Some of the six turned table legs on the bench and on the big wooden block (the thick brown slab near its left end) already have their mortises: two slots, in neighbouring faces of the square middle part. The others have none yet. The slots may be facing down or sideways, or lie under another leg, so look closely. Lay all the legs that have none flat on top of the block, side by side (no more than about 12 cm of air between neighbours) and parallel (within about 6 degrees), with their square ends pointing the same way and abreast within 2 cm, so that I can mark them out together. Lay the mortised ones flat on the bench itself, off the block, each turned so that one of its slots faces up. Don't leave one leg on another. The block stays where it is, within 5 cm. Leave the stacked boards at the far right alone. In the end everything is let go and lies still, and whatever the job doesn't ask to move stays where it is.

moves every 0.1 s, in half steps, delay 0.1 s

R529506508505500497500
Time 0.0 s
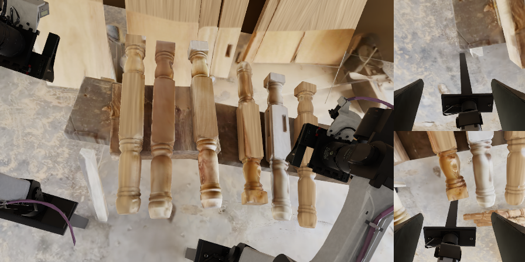C563 R599640298510589545597501476087 L429641346513589543596499473087

R557510516510498497500
R550508515510498497500
R550510520511492499500
R558512527515490499500
R575514529517490498500
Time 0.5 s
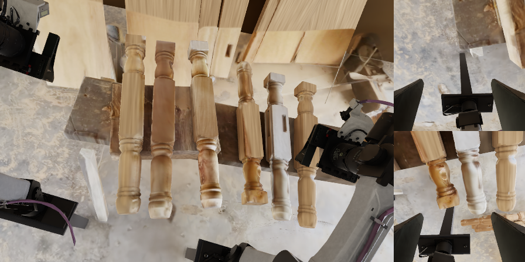C563 R609641300514586549596500473087 L429641346513589543596499473087

R548512520511488499500
R547510521513486498500
R556508528517488498500
R573512530519490497500
R547514523512490501500
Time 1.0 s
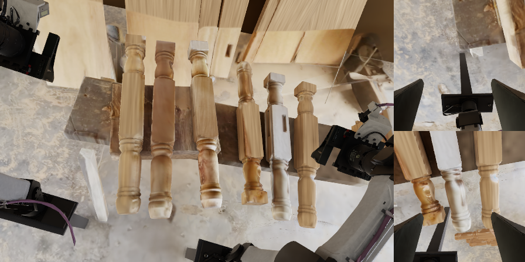C563 R623644304516581556596500474087 L429641346513589543596499473087

R547512523513488500500
R556508528517488498500
R575510529521490496500
R551506526514490497500
R551500526516490496500
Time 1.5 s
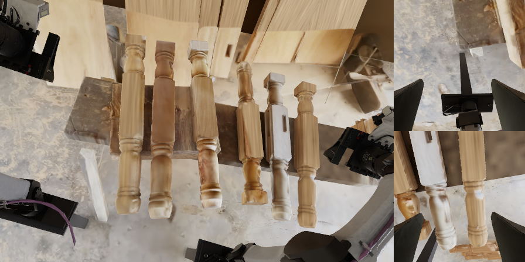C563 R637649308515578561597501475087 L429641346513589543596499473087

R560494530520488495500
R580492534523490493500
R558488527519490493500
R555484529521490492500
R565478532524490490500
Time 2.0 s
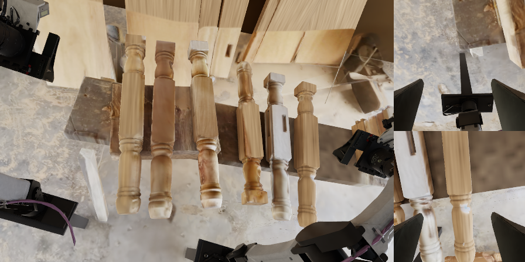C563 R649654312514574566597503476087 L429641346513589543596499473087

R582482535524492490500
R558488527519492493500
R556488528519490493500
R562480529522490491500
R572480531524492490500
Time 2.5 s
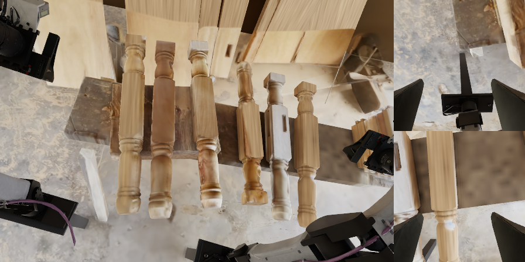C563 R662656316515567573598503478087 L429641346513589543596499473087

R562488525519492493500
R547486523517492494500
R540478522516492492500
R536474518516492492500
R532476515515492490500
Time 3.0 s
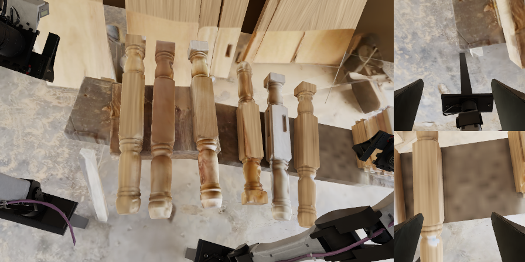C563 R672658319515562577598503479087 L429641346513589543596499473087

R530478514513494491500
R527478513512494492500
R527478513512494492500
R526478512513494494500
R522480509511494495500
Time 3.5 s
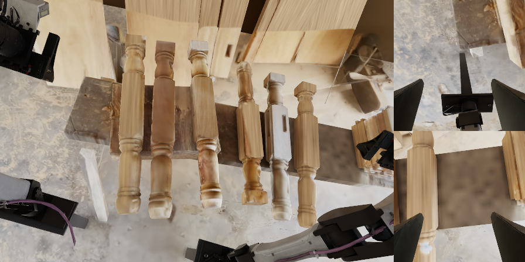C563 R677659321515559579598503480087 L429641346513589543596499473087

R518480509510494493500
R511480508508494494500
R507478505508496494500
R507478505508496494500
R507480505508496494500
R507480505508496494500
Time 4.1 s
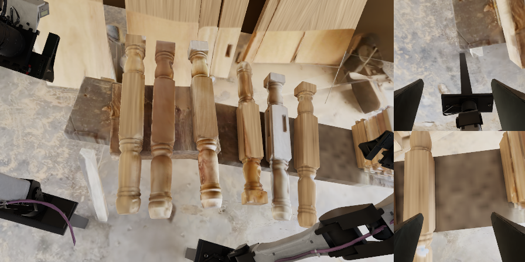C563 R679659322515557580598502480087 L429641346513589543596499473087

R504482504506496495500
R504486503504496496500
R503488501
R503496501
hold
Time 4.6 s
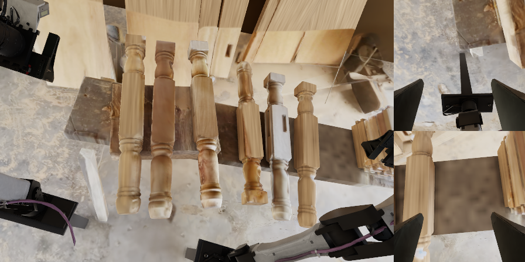C563 R679656322514554583598501482087 L429641346513589543596499473087

hold
hold
R472504507498500501500
R442504514496498502500
R433508509494498505500
R414490516
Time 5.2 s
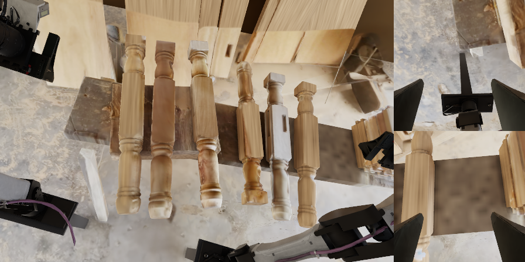C563 R677659323513555582599501483087 L429641346513589543596499473087

R406478518496498497500
R394482515494498501500
R416486511
R418494510494502501500
R415502509494502501500
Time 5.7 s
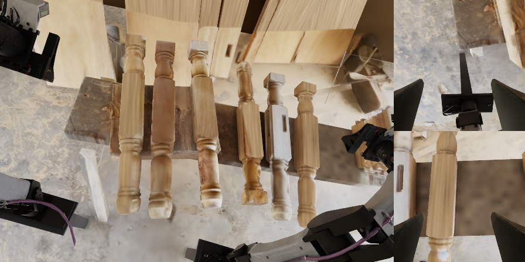C563 R662657327510556583599501488087 L429641346513589543596499473087

R400502510492502502500
R417496508494502501500
R420494505494504501500
R418500506494504501500
R403504508492502502500
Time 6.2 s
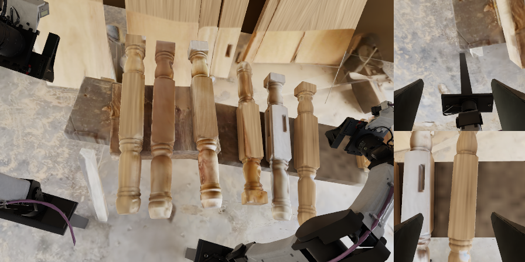C563 R648658331507557582600500491087 L429641346513589543596499473087

R420502505492502502500
R421500504493504499500
R419504503493506499500
R404506506491504500500
R424502500494504501500
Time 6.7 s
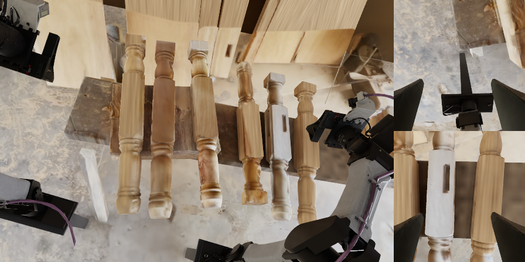C563 R631658335504560580600500495087 L429641346513589543596499473087

R429502497494506501500
R426506499493506499500
R408508504493504499500
R426504499493504499500
R429504497494506501500
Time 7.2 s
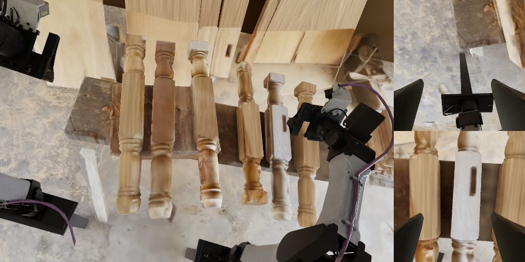C563 R616659339501562579600500498087 L429641346513589543596499473087

R427506497493506499500
R411510500493504499500
R430506495495506498500
R435506495495508498500
R431506497495508498500
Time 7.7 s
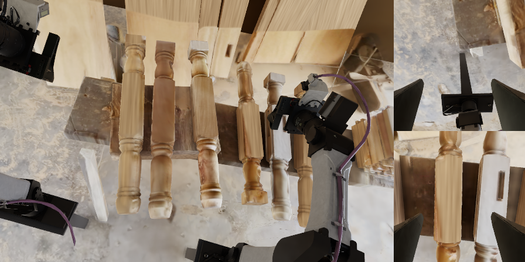C563 R600659342498564577600501502087 L429641346513589543596499473087

R417506499495506498500
R435506495495506498500
R439506495495508498500
R436506497495508498500
R420506500495506498500
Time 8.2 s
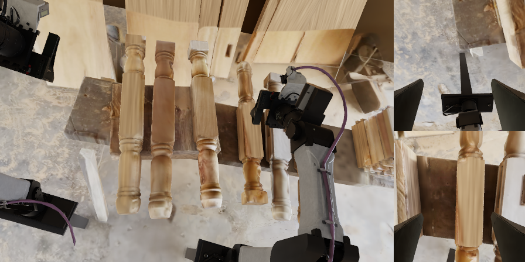C563 R586660345496566575600501504087 L429641346513589543596499473087

R439506499495508498500
R441506503495508498500
R437506507494508496500
R423504512494506496500
R441502507496508496500
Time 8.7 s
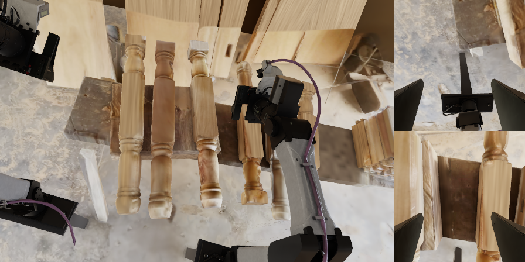C563 R570661347494568573600501507087 L429641346513589543596499473087

R445502507496508497500
R441502507496508496500
R433502509496506496500
R440502505496506497500
R455500505496508497500
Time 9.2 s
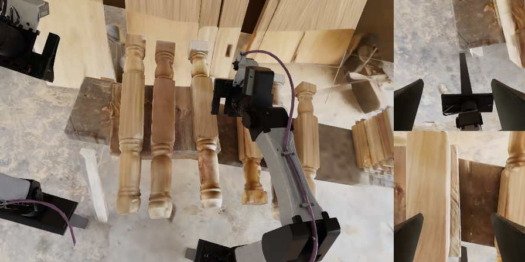C563 R555662351492569572599500510087 L429641346513589543596499473087

R463498503498508496500
R468498503498508496500
R475500499498508496500
R480500496498508496500
R482500496498508496500
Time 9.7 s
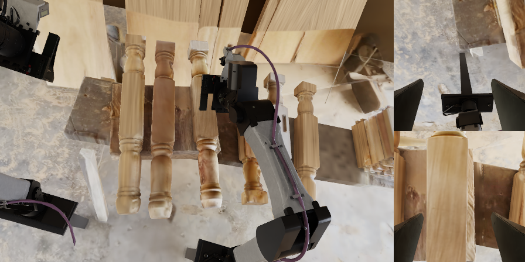C563 R547662353492570571599501510087 L429641346513589543596499473087

R482498496497506495500
R483498497497506495500
R483500497500506496500
R489500496500506496500
R493500495500506496500
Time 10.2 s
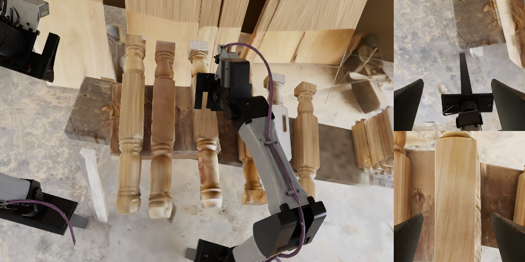C563 R544663353492571570599501510087 L429641346513589543596499473087

R497498495500506496500
R497498495500506496500
R497496495500506496500
R497498495500506496500
R499498494
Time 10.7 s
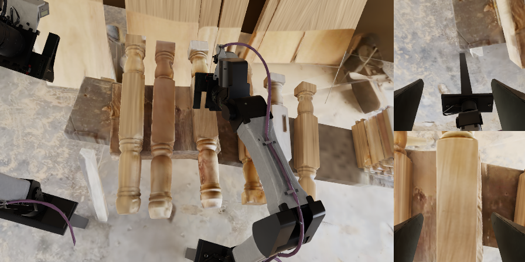C563 R543662353493571570600500510087 L429641346513589543596499473087

R503500496
hold
hold
hold
hold
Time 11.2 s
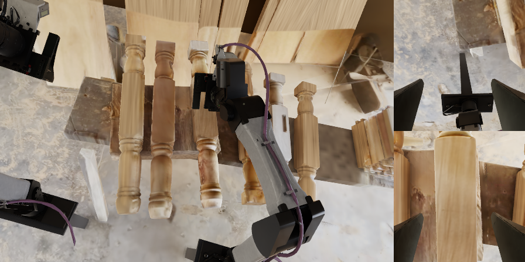C563 R544663353496571570600498507087 L429641346513589543596499473087

hold
R497512495496498502500
R496526491493496499500
R496540491493498499500
R497554490494498501500
R500568491493498499500
R501568488493498499500
R500562491494498501500
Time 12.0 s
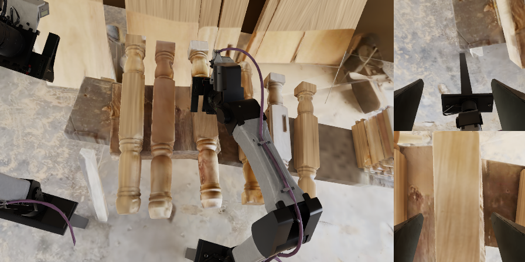C563 R543668353496572569600498508087 L429641346513589543596499473087

R499560489494498501500
R499546489
R501546488
R500546491
R501550488
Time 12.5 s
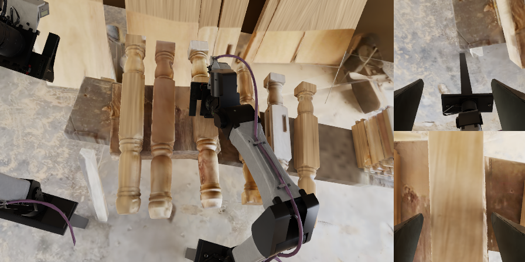C563 R543674353496572569600498508087 L429641346513589543596499473087

R501542488
R500540491
R498538496
R499542498
R498548496494498501500
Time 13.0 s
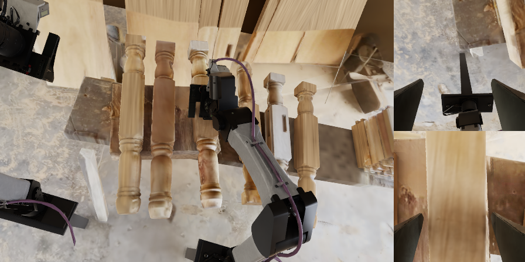C563 R543677353496572570600498508087 L429641346513589543596499473087

R499546494494498501500
R500540491494498501500
R500534491494498501500
R500532491494498501500
R500532491494498501500
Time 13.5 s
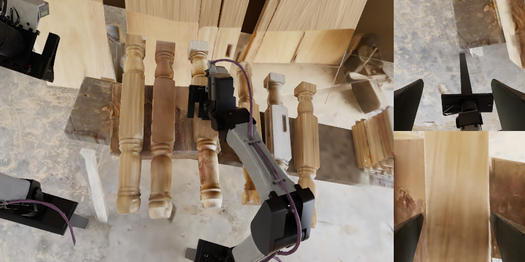C563 R543679354496572570600498508087 L429641346513589543596499473087

R500530491494498501500
R500526491494498501500
R500514496
R501506497
hold
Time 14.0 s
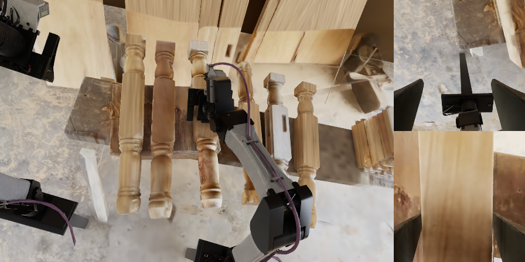C563 R543683353496574568600498508087 L429641346513589543596499473087

hold
hold
hold
hold
R501498502500500500460
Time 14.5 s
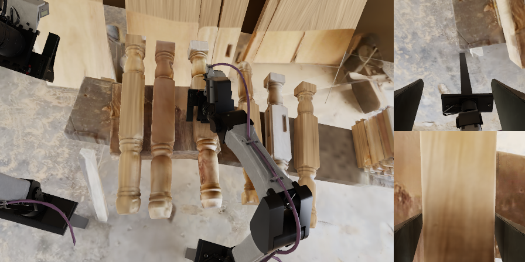C563 R543683352495574567600499509087 L429641346513589543596499473087

R500498500500500500460
R500498500502500499460
R498498501500500500460
R500498500500500500460
R501498502500500500460
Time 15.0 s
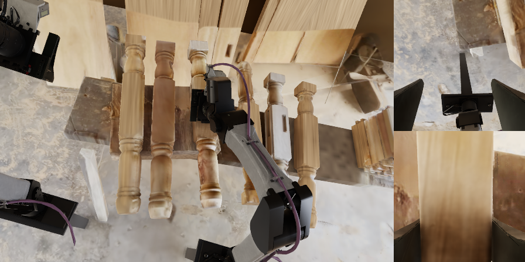C563 R543683353496574567600498508066 L429641346513589543596499473087

R500474500
R498448501
R499418503
R497388513507500501490
R495364525517500503490
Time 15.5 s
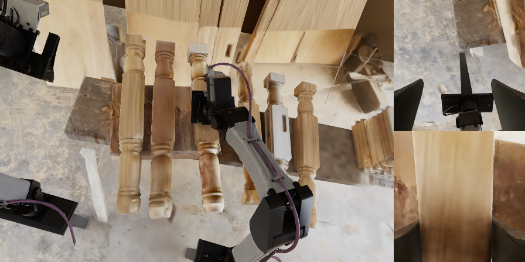C563 R543683349497580560600498509066 L429641346513589543596499473087

R494342537527500504490
R493350544532500506490
R492360547538500508490
R495376543537502506490
R497388535534502505490
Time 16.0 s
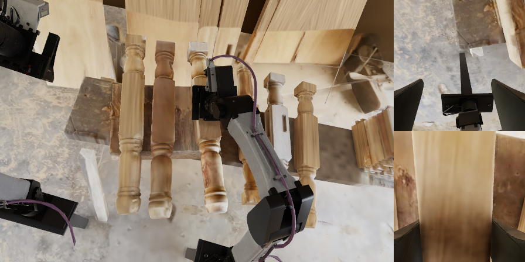C563 R543677348497583555600498509066 L429641346513589543596499473087

R497390535534502505490
R497390535534502505490
R498392532531502504490
R499400530529502504490
R502418521524502504490
R504444509516502501490
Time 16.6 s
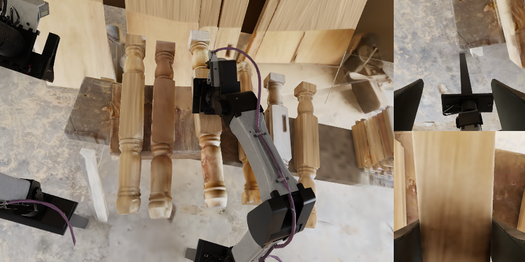C563 R542670352495578562600499509066 L429641346513589543596499473087

R504466500509502500490
R502482499
R502494499
hold
hold
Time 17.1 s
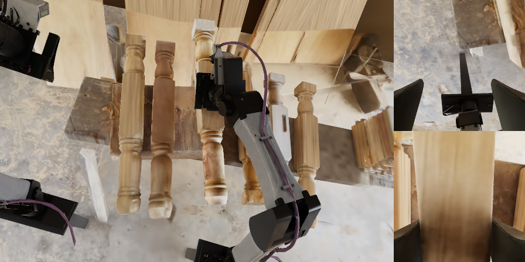C563 R543664353496575566600499508066 L429641346513589543596499473087

hold
R504492487498494501490 L514500497503510505500
R511486472496488502490 L529502495505518511500
R518472451495476503490 L541502493511530517500
R523464435494468505490 L544498489515534521500
R521474440494470505490 L531494491513528518500
R518488437489468505490 L527494491513526518500
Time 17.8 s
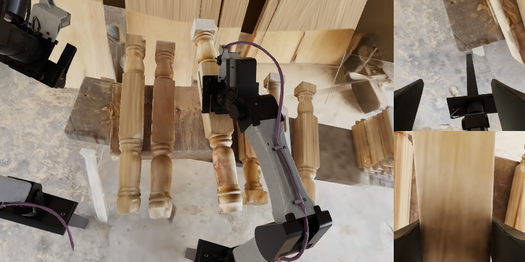C563 R546656346490574566599499516066 L437642344514589544591506459087

R515504432483462506490 L527498495516526519500
R511516428476460505490 L530498494516528519500
R509510428479456506490 L532496493518530518500
R506494432484454508490 L537496493521532519500
R499488449490460512490 L528496493517526516500
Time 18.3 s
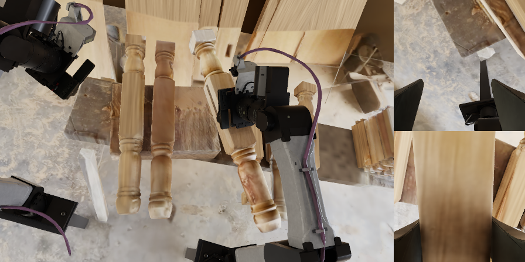C563 R554650332481580557595500532066 L445642343515586549580518443087

R492482462495464512490 L530496492518530518500
R487484469496468513490 L538496495522534518500
R482498478491474513490 L549496491525540519500
R479512486489480514490 L548496489528542520500
R477520498491484513490 L546496490528542520500
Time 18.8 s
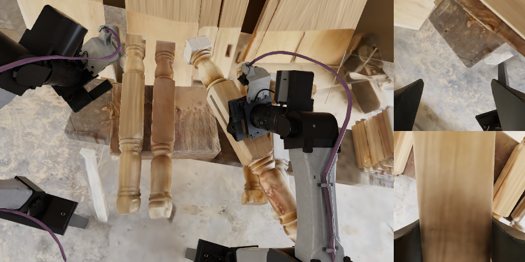C563 R558644324473580553589499545066 L456643341521581555562533428087

R476524501489488514490 L545496491529542517500
R478524500489490514490 L546496493530542516500
R478524500489490514490 L547496492530542514500
R478524500488490513490 L548496489530542514500
R479524499490492512490 L549496491530544514500
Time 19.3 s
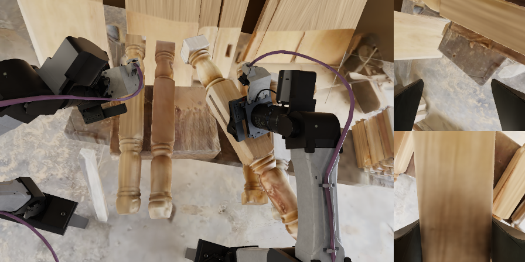C563 R557643324470580553588501548066 L468643338533572561537550421087

R485524501489494510490 L548496489530544512500
R489526501489496505490 L550496488531544509500
R495524503490498503490 L552496487531544509500
R499518498494500501490 L552498487530546507500
R500510496 L554500486530546505500
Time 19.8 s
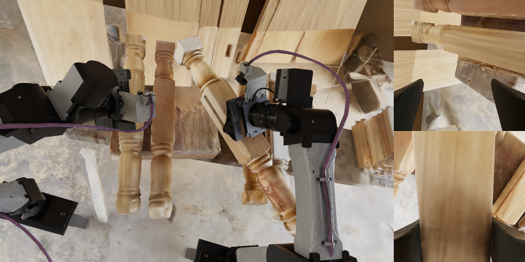C563 R555645325465580549586506551066 L480643337549561563513566426087

R500506496 L555500481530548505500
R500502496 L561498478529552504500
L563500478528552502500
L563500475527554500500
L564502472528554497500
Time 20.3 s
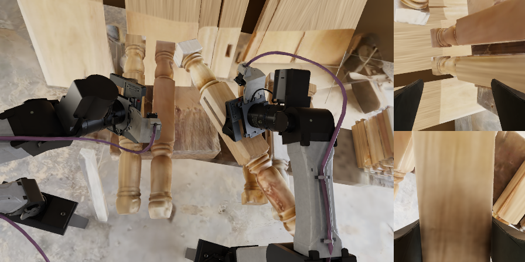C563 R555647325465580548586507551066 L491643336566548558495579440087

L566502471527554495500
R501496497 L567502469526556494500
R499496498 L566502467525556492500
R499496498 L567504469523556493500
R500494500 L566508471523554493500
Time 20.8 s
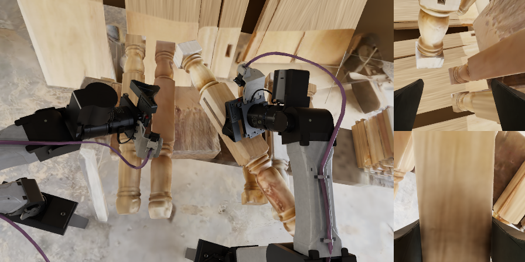C563 R555647325465581547586507551066 L504643332585533542485590459087

R500494500 L565514474521554492500
R500494500 L564516472520554490500
R500494500 L563514470520556490500
R500494500 L563514469519556488500
R500494500 L562514467518556487500
